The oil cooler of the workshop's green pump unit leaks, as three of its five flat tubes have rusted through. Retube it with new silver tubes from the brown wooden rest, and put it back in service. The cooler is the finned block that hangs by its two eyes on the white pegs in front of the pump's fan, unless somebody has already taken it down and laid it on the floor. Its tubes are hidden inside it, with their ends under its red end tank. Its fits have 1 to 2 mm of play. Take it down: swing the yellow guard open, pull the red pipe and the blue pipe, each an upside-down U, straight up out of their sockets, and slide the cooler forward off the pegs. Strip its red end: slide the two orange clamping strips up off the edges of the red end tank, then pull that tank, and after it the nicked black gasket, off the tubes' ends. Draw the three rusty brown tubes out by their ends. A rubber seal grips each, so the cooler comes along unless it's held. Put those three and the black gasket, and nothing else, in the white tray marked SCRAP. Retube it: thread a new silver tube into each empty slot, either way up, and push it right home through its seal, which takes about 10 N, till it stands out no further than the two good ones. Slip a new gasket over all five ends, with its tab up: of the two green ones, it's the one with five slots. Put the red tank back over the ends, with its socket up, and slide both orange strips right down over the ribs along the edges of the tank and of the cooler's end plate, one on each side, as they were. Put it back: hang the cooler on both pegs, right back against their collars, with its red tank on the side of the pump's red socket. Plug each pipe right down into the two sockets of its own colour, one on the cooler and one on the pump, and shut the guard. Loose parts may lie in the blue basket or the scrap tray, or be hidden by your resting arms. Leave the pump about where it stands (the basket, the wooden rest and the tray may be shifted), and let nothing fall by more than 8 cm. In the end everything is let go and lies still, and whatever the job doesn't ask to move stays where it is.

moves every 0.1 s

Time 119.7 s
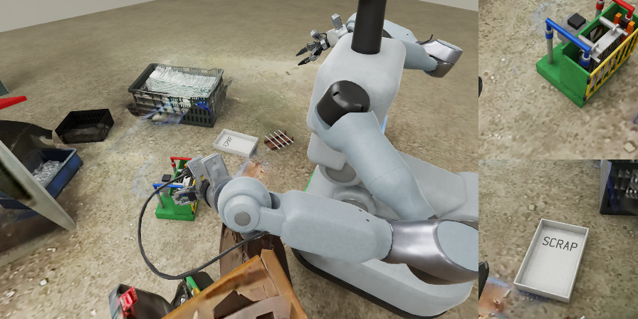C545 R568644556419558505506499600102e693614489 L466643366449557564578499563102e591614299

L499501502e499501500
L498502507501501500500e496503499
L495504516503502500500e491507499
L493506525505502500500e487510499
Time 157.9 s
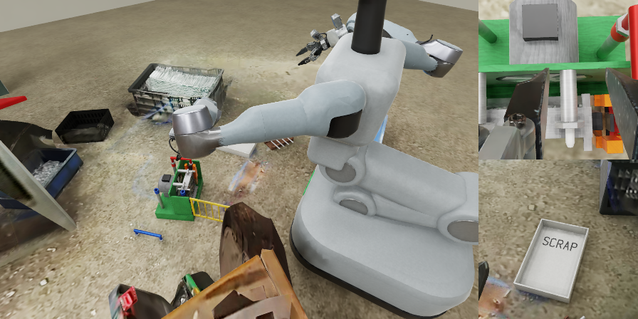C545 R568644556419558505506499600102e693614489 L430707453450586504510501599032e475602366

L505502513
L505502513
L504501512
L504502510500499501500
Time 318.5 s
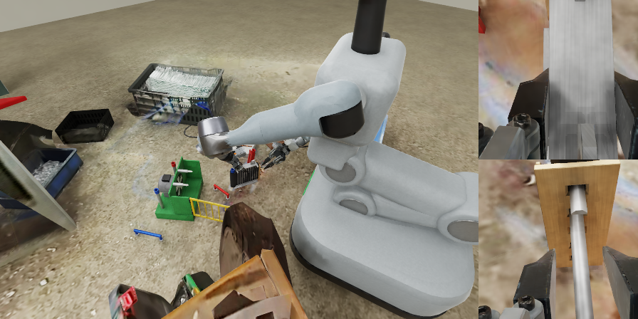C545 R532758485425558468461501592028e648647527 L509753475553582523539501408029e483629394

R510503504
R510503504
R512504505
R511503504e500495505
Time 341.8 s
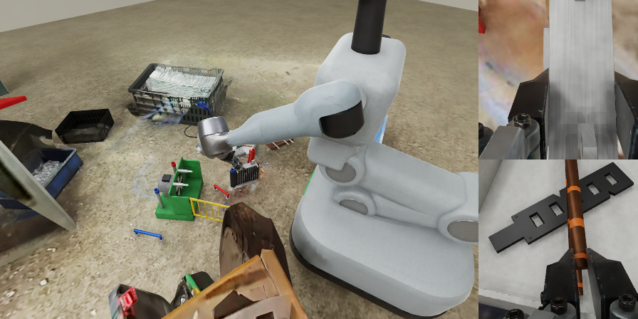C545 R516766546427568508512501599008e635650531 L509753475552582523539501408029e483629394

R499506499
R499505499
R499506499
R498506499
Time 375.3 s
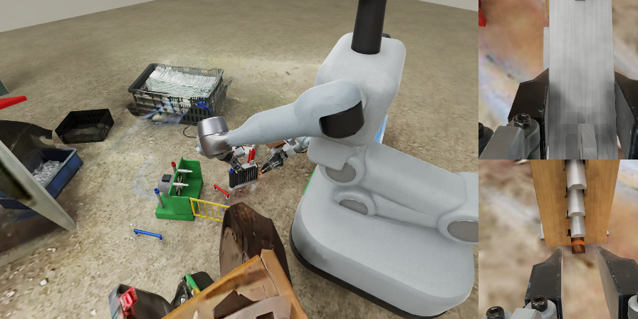C545 R530768484424557468462500592020e640653526 L508753475552582523539501408029e483629394

R493515497 L504500501
R495511498 L504500501
R492507497 L504500501
R489505496 L504500501
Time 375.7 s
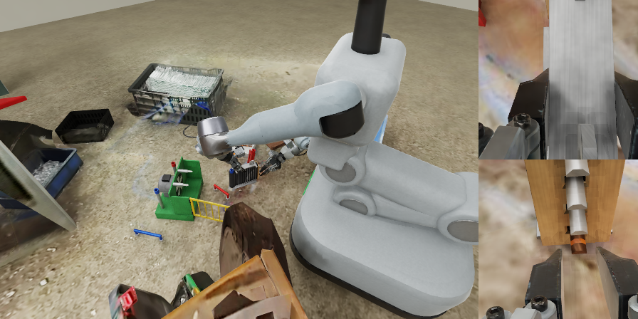C545 R527772483424557468462500592020e637656523 L508753475552582523539501408029e483629394

R488504495 L504500501
R495503497500499500480 L504500501
R500503499500499499480 L504500501
R500501499500500500489 L504500501
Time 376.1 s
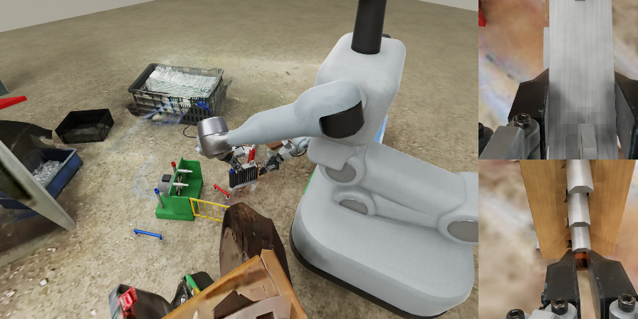C545 R525773482424557468461501592008e635658523 L508753475552582523539501408029e483629394

R499501499500500500493 L504500501
R499501499500500500493 L504500501
R499501499500500500493 L504500501
R505501502 L504500501
R511501504 L504500501
R513501505 L504500501
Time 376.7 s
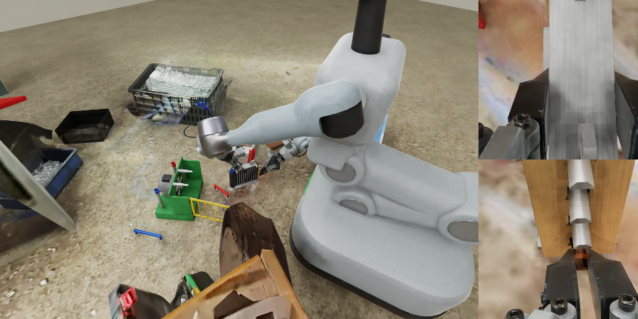C545 R526772483424556468461501592008e636657523 L508753475552582523539501408029e483629394

R515502506 L503500500
R516502507
R518502508e505492508
R516503508e503492507
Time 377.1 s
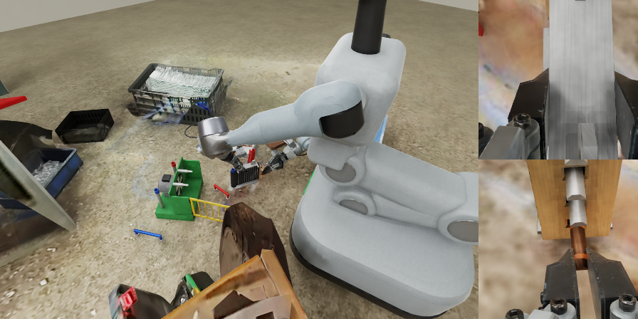C545 R532772484424556468461501592008e638655524 L510753475553582523538501408029e483629394

R516503508 L497500500
R514501507 L497500500
R517502508 L497500500
R516501508 L497500500
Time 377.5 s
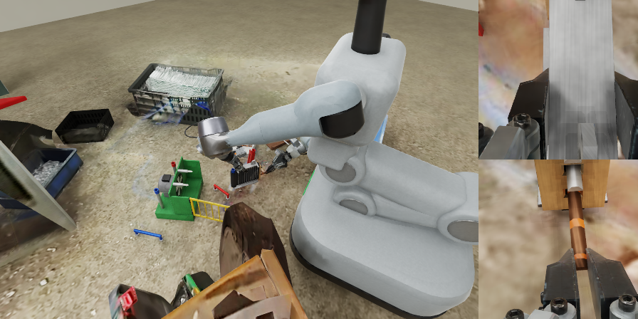C545 R537773487424557468461501592008e640653526 L510753475553582523538501408029e483629394

R516501508 L497500500
R515501507 L497500500
R515501507 L497500500
R515501507 L497500500
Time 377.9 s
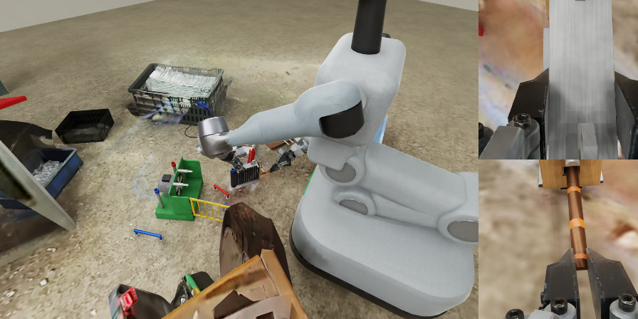C545 R542772489424557468461501592008e642651527 L510753475553582523538501408029e483629394

R515502507 L497500500
R516502508 L497500500
R516502508 L497500500
R517502508 L497500500
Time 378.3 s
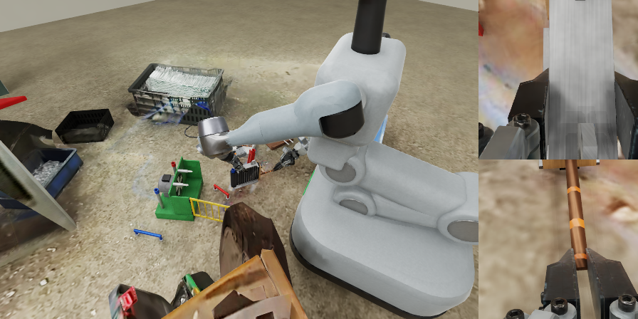C545 R547772491424556468461501592008e645649527 L510753475553582523538501408029e483629394

R516502508 L498500500
R516502508 L498500500
R516502507 L498500500
R515501507 L498500500
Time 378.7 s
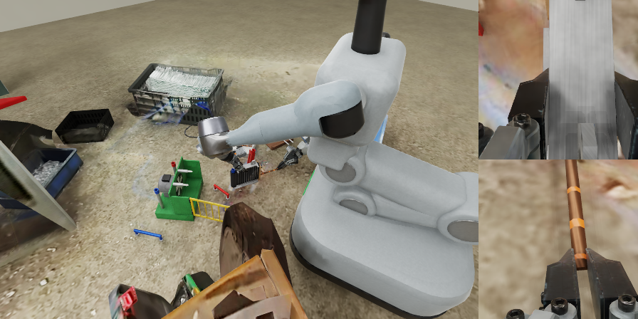C545 R553772493424556468461501592008e647647528 L510753475553582523538501408029e483629394

R510501505 L498500500
R509500504 L498500500
R509498505 L498500500
R510497505 L498500500
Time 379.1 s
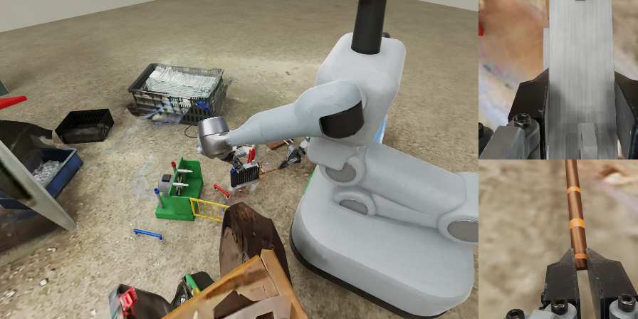C545 R556772495424557468461500592008e648645529 L510753475553582523538501408029e483629394

R508496504e509495499 L498500500
R507496503e510496498 L498500500
R507497502 L498500500
R506497502 L498500500
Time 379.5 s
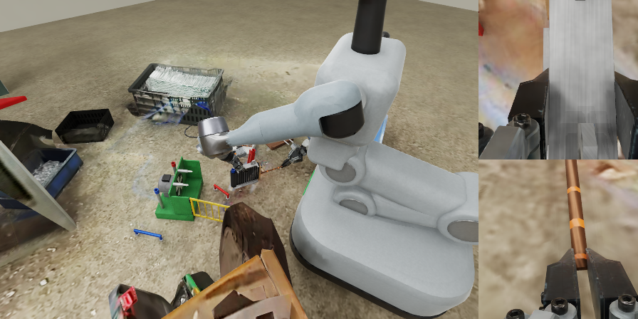C545 R559771496424557468462501592008e650644528 L510753475553582523538501408029e483629394

R505497502 L498500500
R505497502 L498500500
R505497502 L498500500
R505497501 L498500500
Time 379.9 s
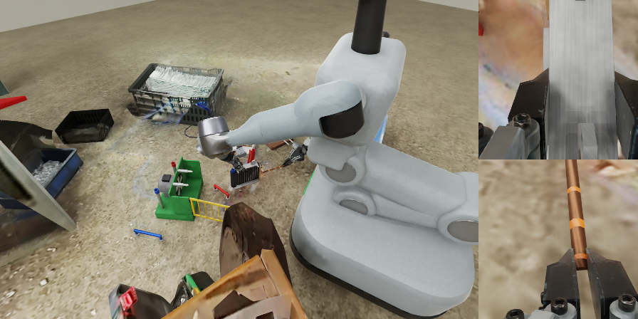C545 R561770497424557468461501592008e652642529 L510753475553582523538501408029e483629394

R504497502 L498500500
R504497502e508498497 L498500500
R504498502e508498496 L498500500
R505498501 L498500500
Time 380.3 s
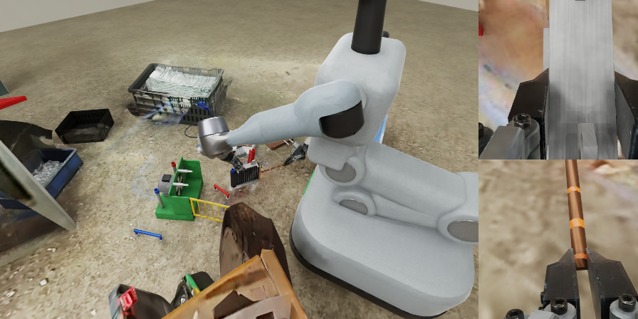C545 R562769498424557468462500592008e653642528 L510753475553582523538501408029e483629394

R504498500 L498500500
R504497501 L498500500
R504498502 L498500500
R502499501 L498500500
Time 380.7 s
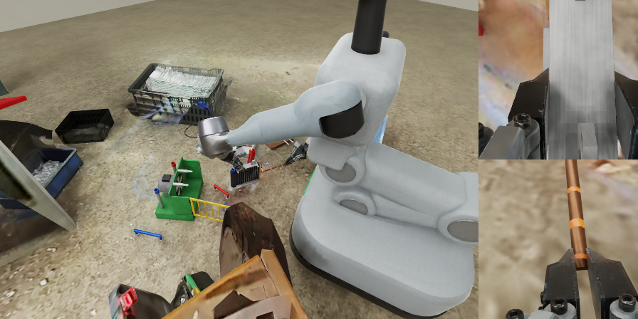C545 R564768498424557468462500592008e654640529 L510753475553582523538501408029e483629394

L498500500
L498500500
L498500500
L498500500
L498500500
L498500500
L498500500
L498500500
L498500500
L498500500
L498500500
L498500500
R499497505500501499493 L498500500
R498495511500502499493 L498500500
R497494513501502499493 L498500500
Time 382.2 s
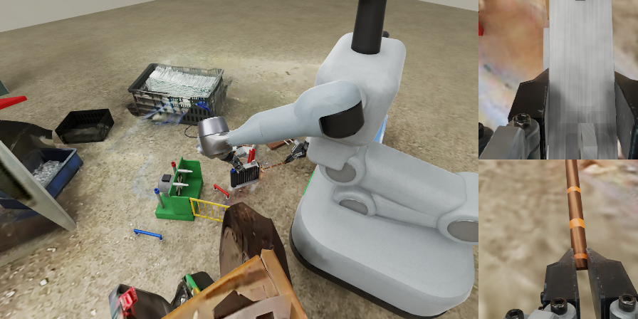C545 R564767501424558470463501593008e654639530 L510753475553582523538501408029e483629394

R497495512500502499493 L498500500
R496494512500503500493 L498500500
R497495513500503500493 L498500500
R497495513500503499493 L498500500
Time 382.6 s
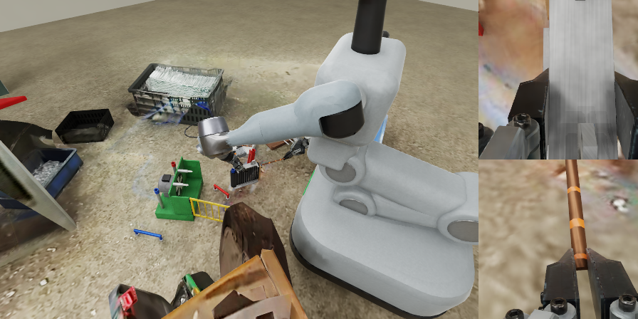C545 R562765507424558473467501594008e655637531 L510753475553582523538501408029e483629394

R499496510 L498500500
R497496509500502499493e505497498 L498500500
R495496510e505498498 L498500500
R495495512500503500493 L498500500
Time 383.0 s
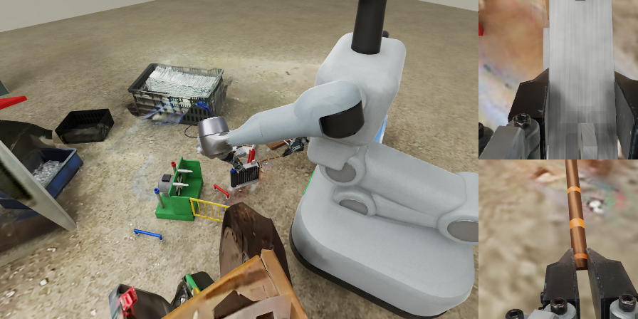C545 R561763511424560475469501595008e656635531 L510753475553582523538501408029e483629394

R495495512500503500493 L498500500
R497496513500503499493 L498500500
R496495513500503499493 L498500500
R495494512501503499493 L498500500
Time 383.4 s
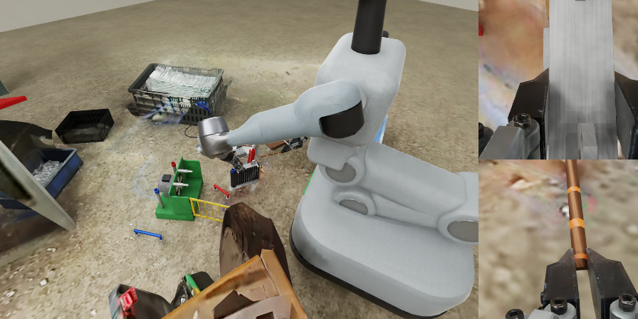C545 R560761517423560479474501597008e656633533 L510753475553582523538501408029e483629394

R495495509 L498500500
R494496509500502500493 L498500500
R493497511500503499493 L498500500
R492495513 L498500500
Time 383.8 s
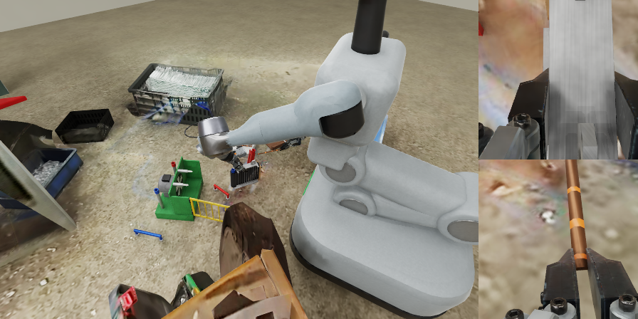C545 R558760521423561481478501597008e656632534 L510753475553582523538501408029e483629394

R491494513500502500493 L498500500
R491495513500503499493 L498500500
R491496512500503499493 L498500500
R491495512500503500493 L498500500
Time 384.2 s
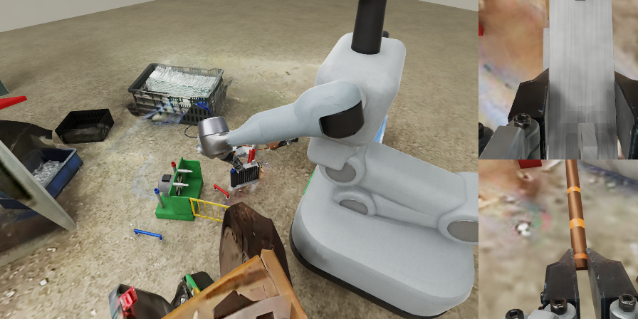C545 R555758526423562485482502598008e655631535 L510753475553582523538501408029e483629394

R493496510 L498500500
R492496509501502499493 L498500500
R490497510 L498500500
R487496510500503500493 L498500500
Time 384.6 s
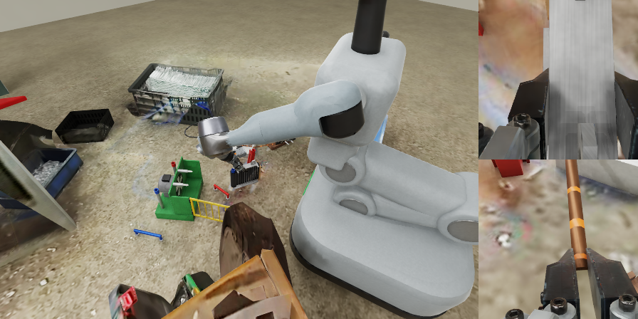C545 R552757531424563487485501599008e655630536 L510753475553582523538501408029e483629394

R487496511500503500493 L498500500
R488497510500503500493 L498500500
R487496510500503500493 L498500500
R487497509500503499493 L498500500
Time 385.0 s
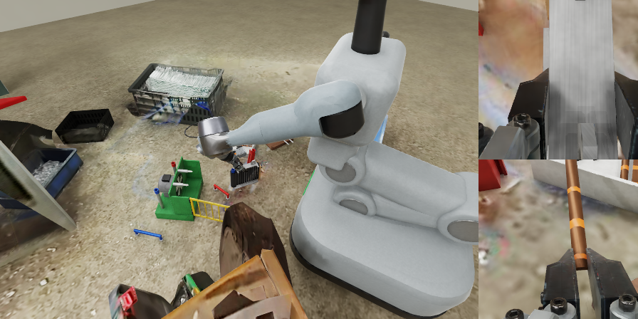C545 R548756535424564491489501599008e654630536 L510753475553582523538501408029e483629394

R489497507 L498500500
R488497506500502500493 L498500500
R487499505500503500493 L498500500
R484498506500503500493 L498500500
